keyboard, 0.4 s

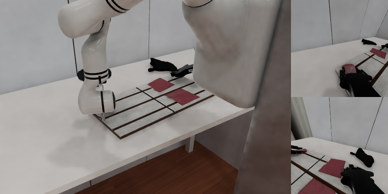R 128 536 1114, -76 49 44, 48 -4 88, 0. L -152 546 883, -13 53 84, 99 0 15, 48. Camera 576, 1 51 86, 100 -1 0

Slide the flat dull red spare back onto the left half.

L> a13 s11 x8
